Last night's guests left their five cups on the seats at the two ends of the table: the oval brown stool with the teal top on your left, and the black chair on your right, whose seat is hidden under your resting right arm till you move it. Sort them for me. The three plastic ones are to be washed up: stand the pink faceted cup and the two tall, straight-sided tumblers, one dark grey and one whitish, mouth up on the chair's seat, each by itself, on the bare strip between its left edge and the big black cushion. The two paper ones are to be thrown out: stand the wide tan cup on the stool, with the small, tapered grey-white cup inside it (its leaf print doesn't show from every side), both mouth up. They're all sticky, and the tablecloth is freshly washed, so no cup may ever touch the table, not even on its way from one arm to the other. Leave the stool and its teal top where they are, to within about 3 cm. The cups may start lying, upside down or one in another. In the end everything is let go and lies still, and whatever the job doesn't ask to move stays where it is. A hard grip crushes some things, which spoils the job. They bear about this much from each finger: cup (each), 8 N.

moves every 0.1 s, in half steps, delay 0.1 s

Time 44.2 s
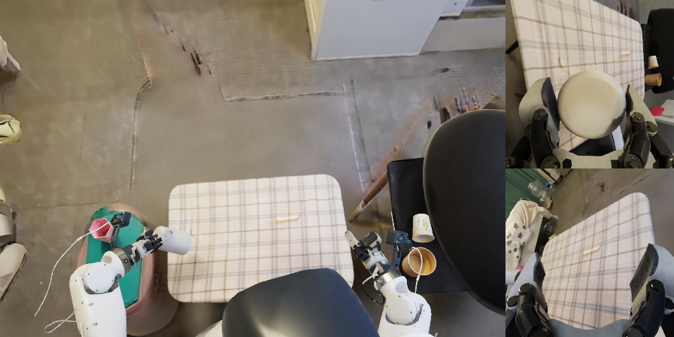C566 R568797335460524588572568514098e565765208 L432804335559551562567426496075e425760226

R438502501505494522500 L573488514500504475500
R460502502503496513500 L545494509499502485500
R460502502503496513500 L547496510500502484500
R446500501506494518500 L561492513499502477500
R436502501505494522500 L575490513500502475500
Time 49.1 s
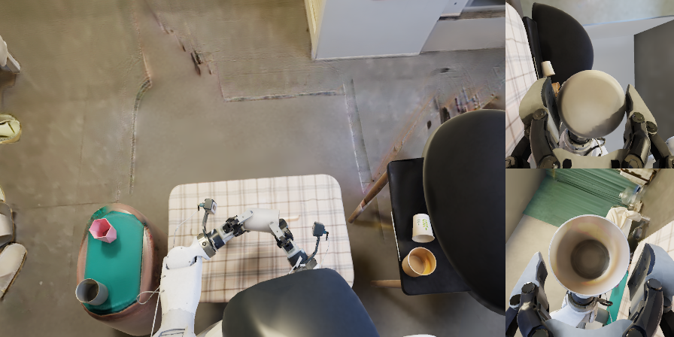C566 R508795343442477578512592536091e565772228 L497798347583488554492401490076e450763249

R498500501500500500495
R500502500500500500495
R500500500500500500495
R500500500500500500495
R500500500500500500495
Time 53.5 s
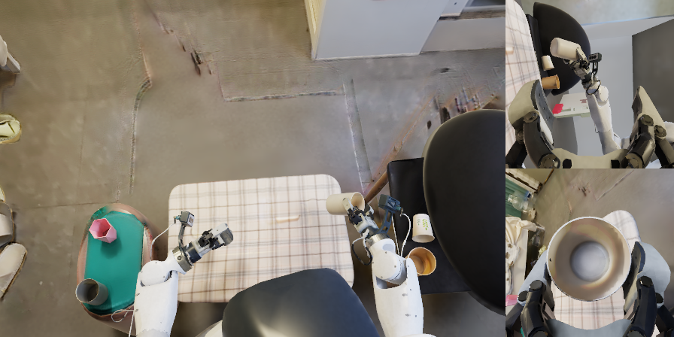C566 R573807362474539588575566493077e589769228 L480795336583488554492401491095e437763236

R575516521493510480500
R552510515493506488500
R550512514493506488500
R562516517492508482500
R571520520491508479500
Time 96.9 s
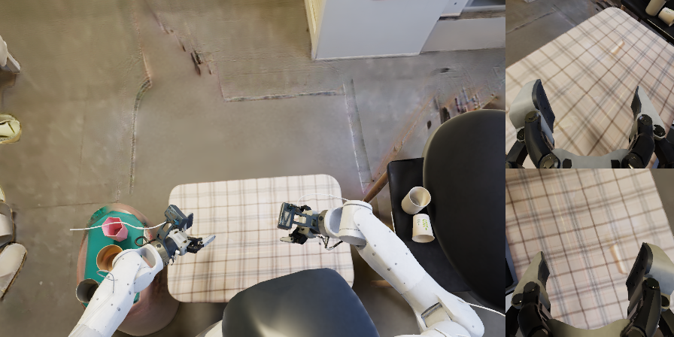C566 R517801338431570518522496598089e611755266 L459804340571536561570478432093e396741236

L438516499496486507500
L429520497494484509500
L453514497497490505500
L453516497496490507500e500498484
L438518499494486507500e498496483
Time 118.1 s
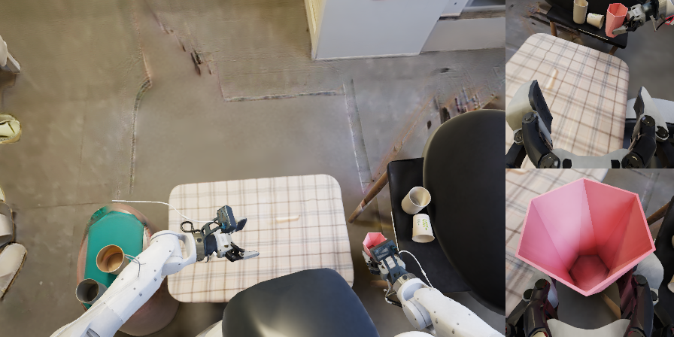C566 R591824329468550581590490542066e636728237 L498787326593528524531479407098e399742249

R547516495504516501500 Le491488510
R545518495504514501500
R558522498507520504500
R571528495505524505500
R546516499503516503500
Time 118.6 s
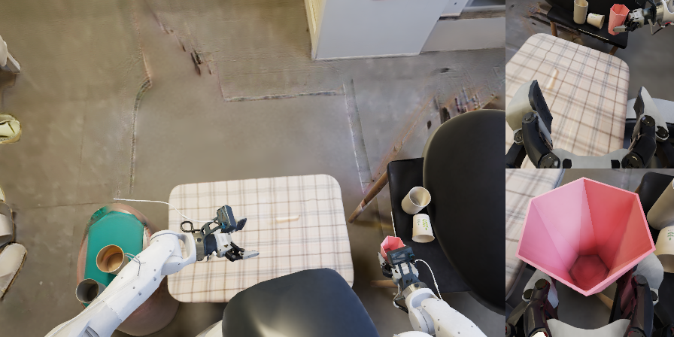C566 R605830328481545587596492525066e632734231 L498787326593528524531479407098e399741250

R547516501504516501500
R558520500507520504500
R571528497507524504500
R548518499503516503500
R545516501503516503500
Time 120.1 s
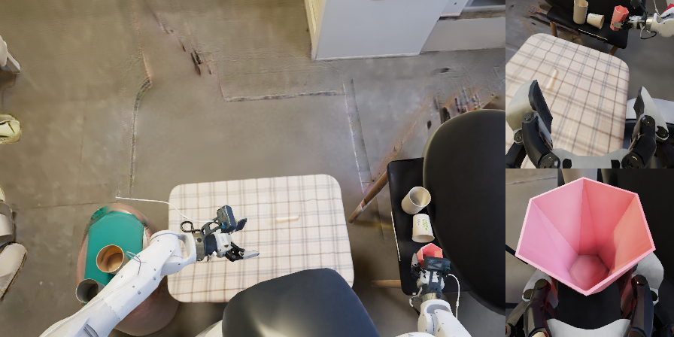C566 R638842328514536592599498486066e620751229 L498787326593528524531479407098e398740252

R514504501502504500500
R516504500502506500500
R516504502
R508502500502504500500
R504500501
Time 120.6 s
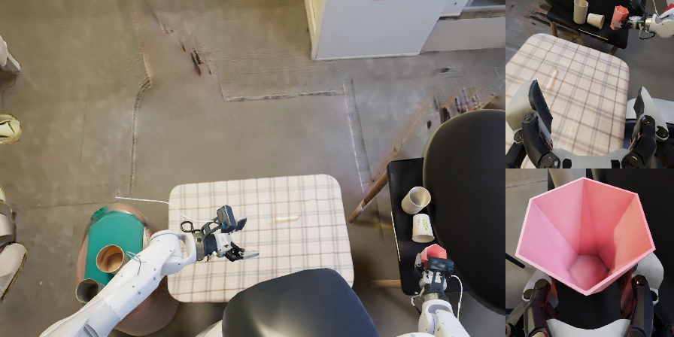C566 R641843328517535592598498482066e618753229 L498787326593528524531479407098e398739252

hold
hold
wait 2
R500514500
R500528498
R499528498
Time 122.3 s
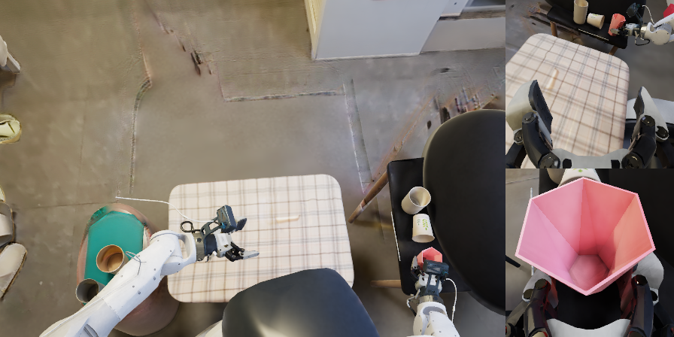C566 R641853327518534592598498481066e610761237 L498787326593528524531479407098e398739252

hold
hold
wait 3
R500500500500500502520
R500500500500500502520
R500500500500500500513
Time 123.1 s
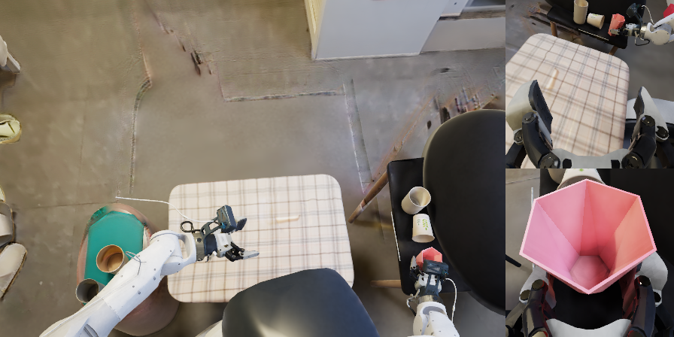C566 R641853328518534592598499481083e610761237 L498787326593528524531479407098e398739252

hold
hold
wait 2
R500478492
R498456485
R495426478498498500500
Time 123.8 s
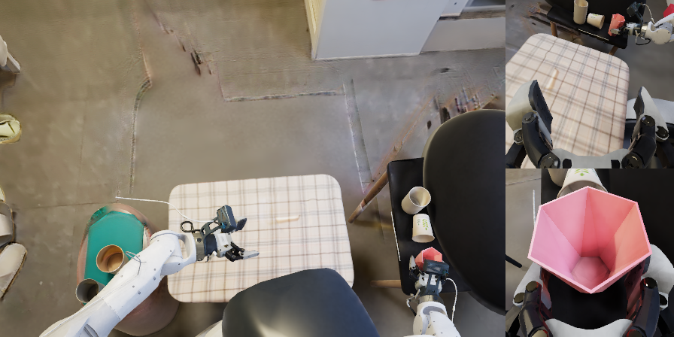C566 R641849326518534592598499481085e615756233 L498787326593528524531479407098e398739252

R490408473496498501500
R489414501482496500500
R489430528470494497500
R490448555470494497500
R493474560467494498500
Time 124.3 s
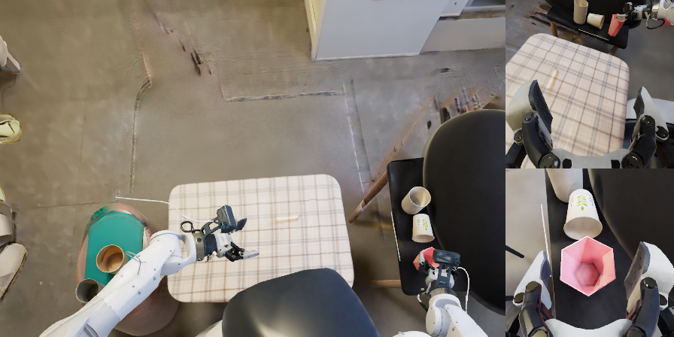C566 R640832329518551584598494482085e629739227 L498787326593528524531479407098e398739252

R496494565466496496500
R501500572468496494500e503510554
R498516567472498497500e489530553
R504522557478500499500
R501524546482500500500
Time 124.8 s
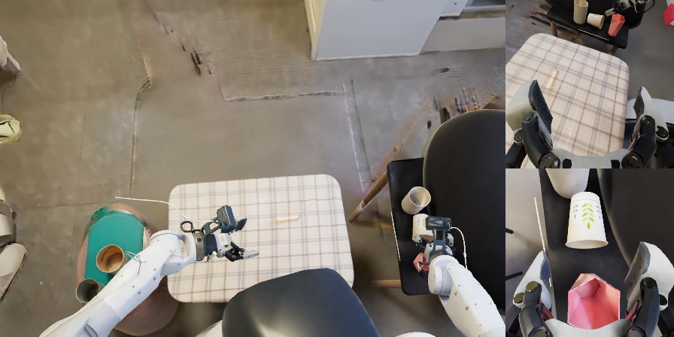C566 R640836343518573565598486488085e632737238 L498787326593528524531479407098e398739252

R501512527490500500500
R501510523492500498500
R501518519490500498500
R499516522492500500500
R500512518492500500500
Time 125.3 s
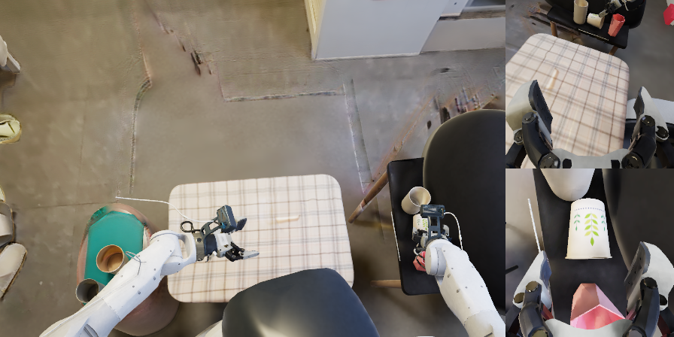C566 R641840348519579558598484490085e628743246 L498787326593528524531479407098e398739252

R501510515494500500500
R501510513494500500500
R501510511494500499500
R501508513494500499500
R500510510
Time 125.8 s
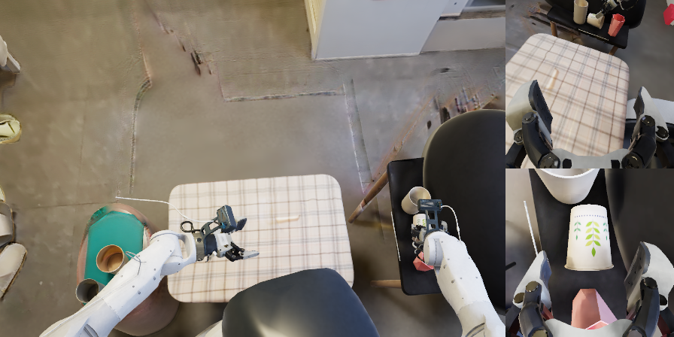C566 R641842351519583553598483492085e626745251 L498787326593528524531479407098e398739252

R500504508
hold
hold
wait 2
R503520511
R507538522
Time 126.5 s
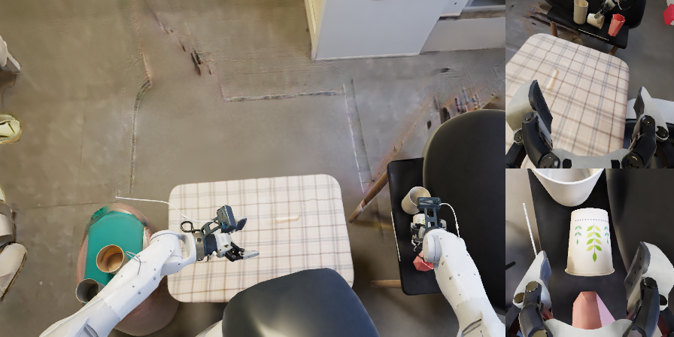C566 R641844353519583553598482492085e624747254 L498787326593528524531479407098e398739252

R504526516
R506520516
R510524519500502500500
R506526518
R507518514
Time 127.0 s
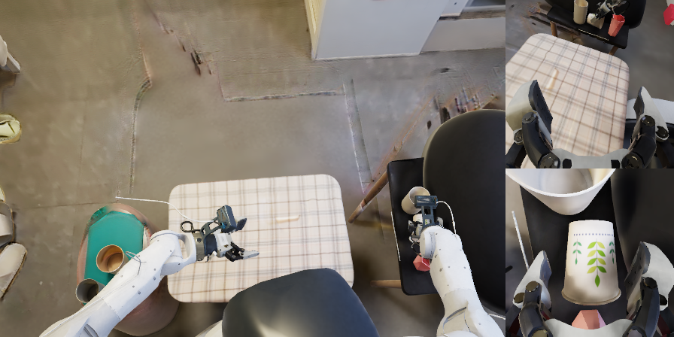C566 R642852357519583552598483491085e618751261 L498787326593528524531479407098e398739252

R506512510
R504510507500502500495
R502510509500502500495
R502510509500500500495
R502510509500500500495
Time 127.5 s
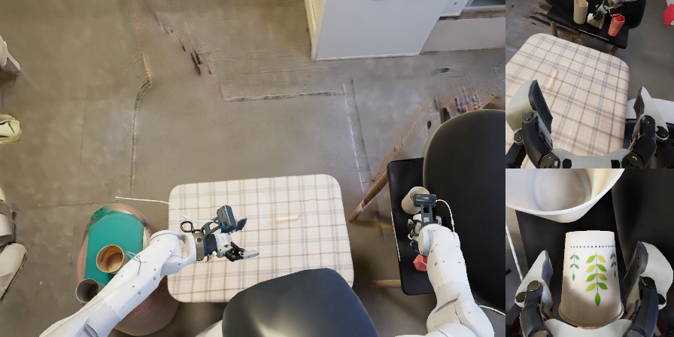C566 R643855359519583552598483491081e614753266 L498787326593528524531479407098e398739252

R504512507500500500495
R502508507500500500495
R503502503500502500495
R500500502502500500495
R500500502500500500495
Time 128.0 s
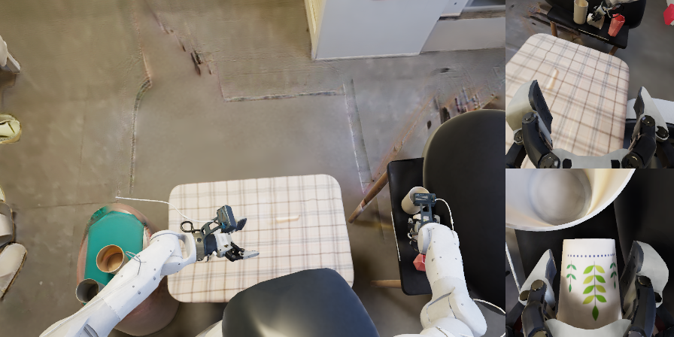C566 R644856360520583552598483491072e611753269 L498787326593528524531479407098e398739252

R500502500500500500495
R500502500500500500495
R498500500500500500495
R498500500500500500495
hold
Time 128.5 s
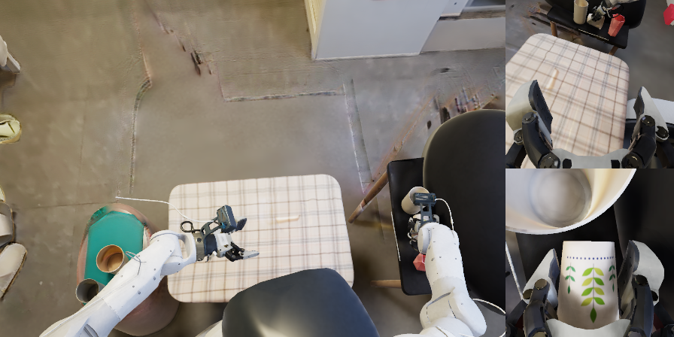C566 R644856361519583552598483491065e612753269 L498787326593528524531479407098e398739252

hold
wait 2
R502488499
R502476499
R503468503
R501466504
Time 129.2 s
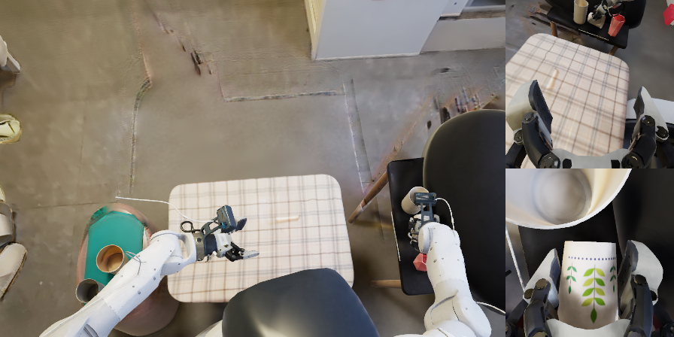C566 R644853360520583552598483491065e614753266 L498787326593528524531479407098e398739252

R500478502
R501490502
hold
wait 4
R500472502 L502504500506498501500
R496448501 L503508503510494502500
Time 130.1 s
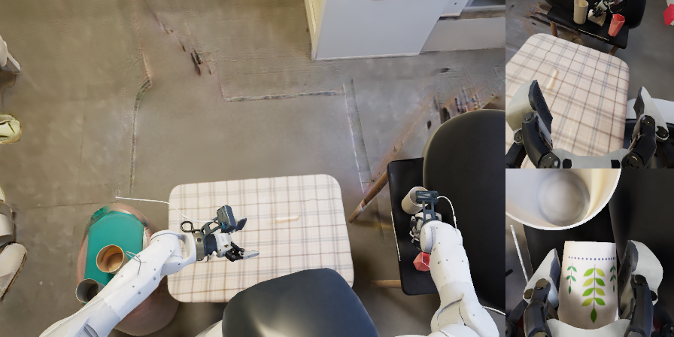C566 R643849360520584551598483490065e617751263 L498787327593528526532481407098e398740251

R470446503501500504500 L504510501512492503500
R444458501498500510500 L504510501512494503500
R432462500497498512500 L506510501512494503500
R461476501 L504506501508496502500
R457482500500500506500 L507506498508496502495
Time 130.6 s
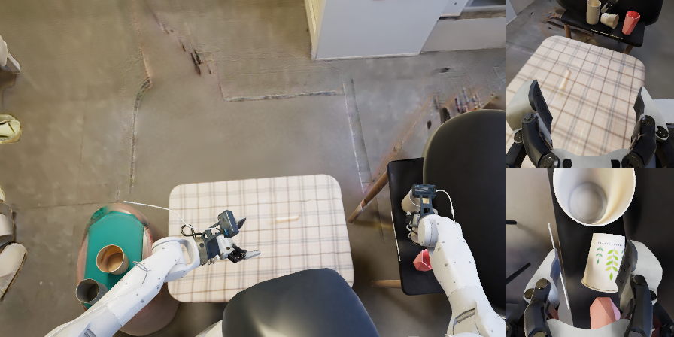C566 R633837361515585551599489490064e623747258 L499790327590528533537491408098e398741249

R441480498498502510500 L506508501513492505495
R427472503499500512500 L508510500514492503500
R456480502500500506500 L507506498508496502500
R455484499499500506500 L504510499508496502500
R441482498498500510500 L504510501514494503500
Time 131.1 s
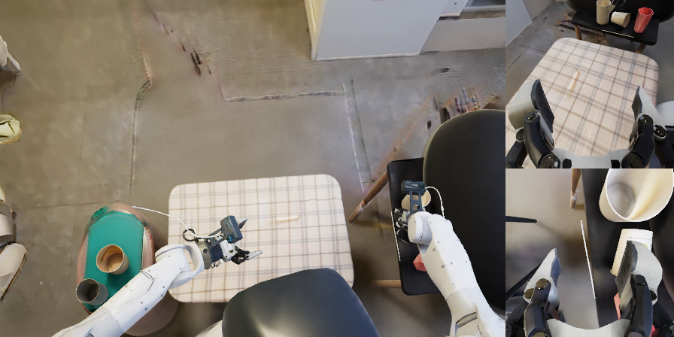C566 R621833360510587549599496488064e623747256 L499791329587527542543503410094e399742247

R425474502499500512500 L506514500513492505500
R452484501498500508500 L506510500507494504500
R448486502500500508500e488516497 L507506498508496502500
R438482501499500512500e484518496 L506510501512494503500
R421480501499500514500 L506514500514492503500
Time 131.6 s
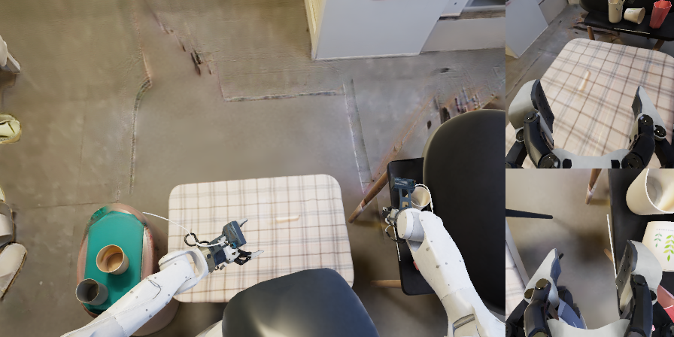C566 R606828360502588547599504488064e622749256 L500794330583525550548515413094e400744245

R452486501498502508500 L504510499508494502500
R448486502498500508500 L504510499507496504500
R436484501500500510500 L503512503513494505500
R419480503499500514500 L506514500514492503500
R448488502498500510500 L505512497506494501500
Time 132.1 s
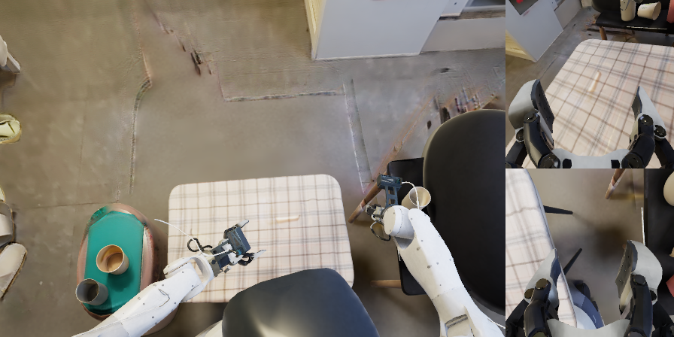C566 R592824359495589545598512486064e619752257 L501796331579522558552526419094e402746244

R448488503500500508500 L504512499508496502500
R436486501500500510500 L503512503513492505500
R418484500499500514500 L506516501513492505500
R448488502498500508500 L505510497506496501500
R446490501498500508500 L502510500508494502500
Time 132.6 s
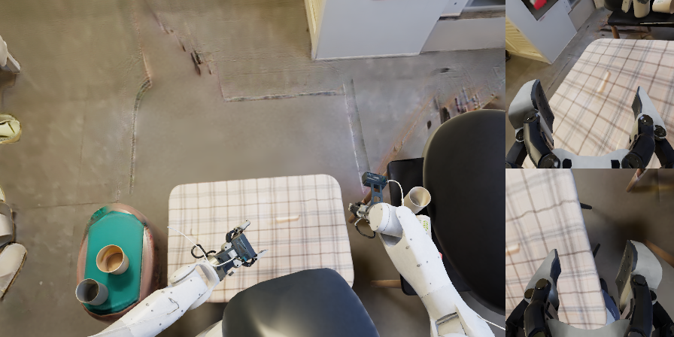C566 R578820360488589544597520485064e615755259 L502798331575519563555535424094e405749242

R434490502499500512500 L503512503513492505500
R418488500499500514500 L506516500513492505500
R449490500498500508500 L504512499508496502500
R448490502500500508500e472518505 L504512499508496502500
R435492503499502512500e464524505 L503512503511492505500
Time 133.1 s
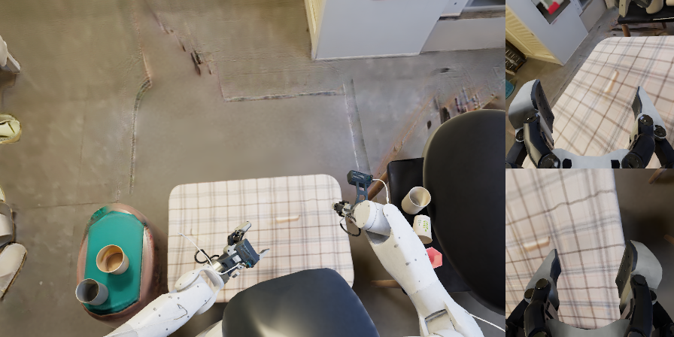C566 R565818360482589543595527484064e610758261 L502800333570514570558545432094e408751241

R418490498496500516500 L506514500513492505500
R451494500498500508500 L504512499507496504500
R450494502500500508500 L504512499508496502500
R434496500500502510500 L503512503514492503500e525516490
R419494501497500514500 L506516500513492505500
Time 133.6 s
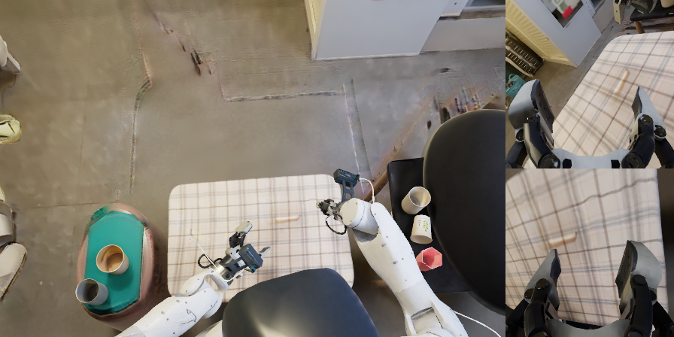C566 R549816360474587541591536482064e602762263 L503802333566508575560555441094e412754241

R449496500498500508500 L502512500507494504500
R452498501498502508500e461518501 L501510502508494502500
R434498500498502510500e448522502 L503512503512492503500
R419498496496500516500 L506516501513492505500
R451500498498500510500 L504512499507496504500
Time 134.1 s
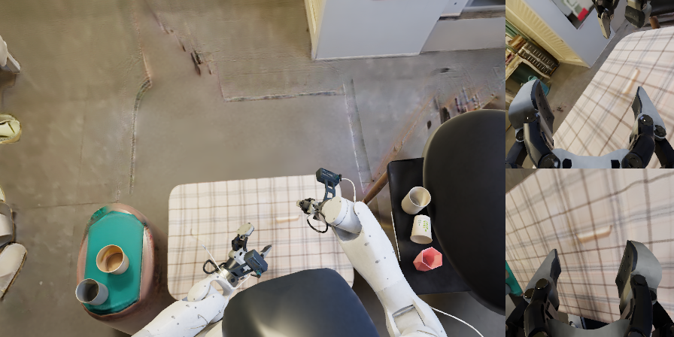C566 R533815359466585540588544480064e592766264 L503805335561502580561563452094e418757240

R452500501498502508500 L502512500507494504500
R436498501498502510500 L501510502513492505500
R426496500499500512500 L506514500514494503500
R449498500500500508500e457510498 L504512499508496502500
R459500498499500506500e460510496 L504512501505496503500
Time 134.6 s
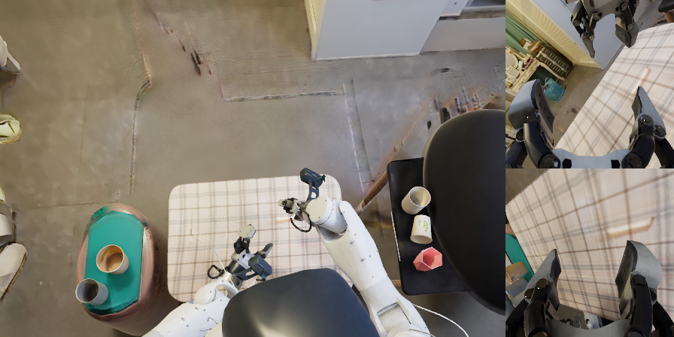C566 R519815360460583539584550479064e584768265 L504807335557496582561569461094e423759240

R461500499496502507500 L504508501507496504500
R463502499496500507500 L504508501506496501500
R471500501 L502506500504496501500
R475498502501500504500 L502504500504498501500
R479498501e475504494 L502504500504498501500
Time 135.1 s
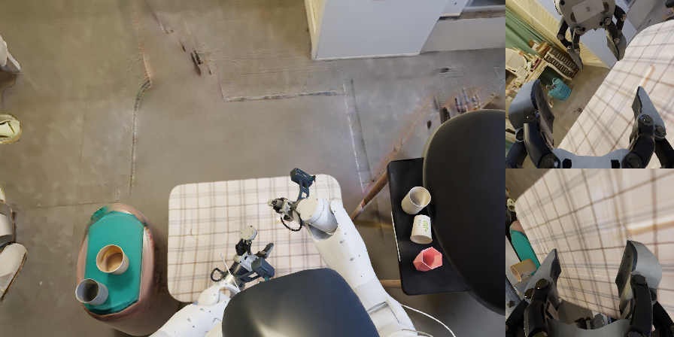C566 R512814360456581538581554478064e577769265 L505808335554493584561572466094e427760241

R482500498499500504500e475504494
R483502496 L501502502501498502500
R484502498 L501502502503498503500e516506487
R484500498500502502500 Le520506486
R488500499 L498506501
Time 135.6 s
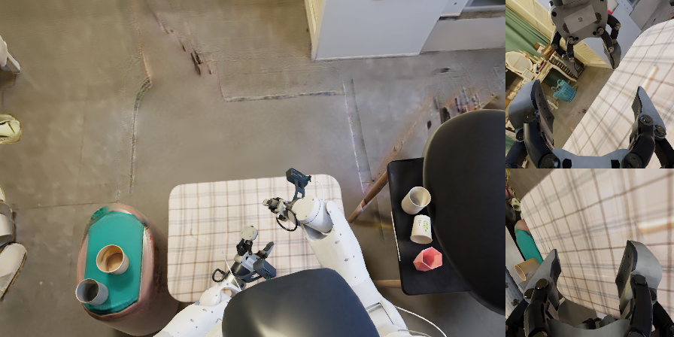C566 R508814360455581538580556477064e574770265 L505808336553491584561574470094e429761240

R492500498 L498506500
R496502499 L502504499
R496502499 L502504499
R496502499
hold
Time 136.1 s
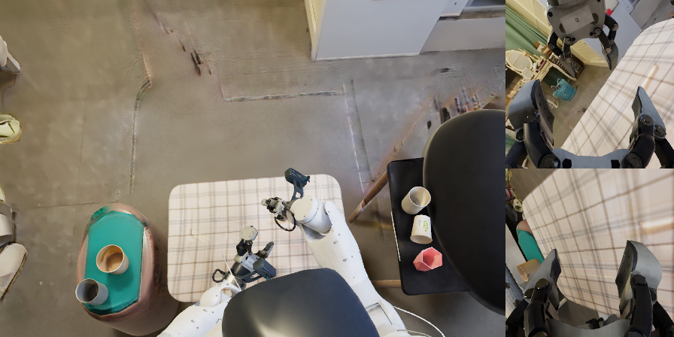C566 R507814360455580538580556477064e574770264 L505809336553492584561573469094e430761239

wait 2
R513480489
R526458478
R551468484501496494500
R568488490503496488500
R580500493503496486500e536500480
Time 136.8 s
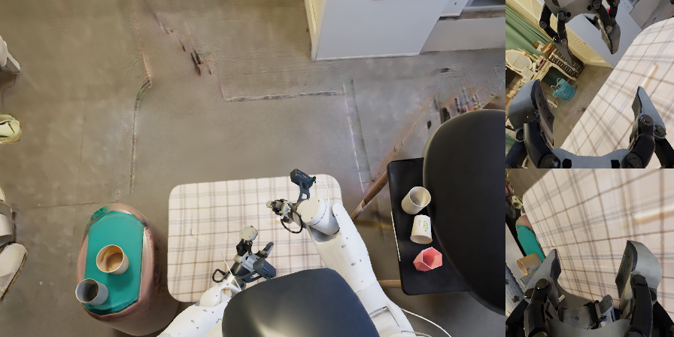C566 R516809356457582538582553479064e579770263 L505809336553492584561573469094e430761239

R549500494502498492500e513504481
R549506496502498492519
R561510495503496488519
R579514497504496484511
R552510498502496490500
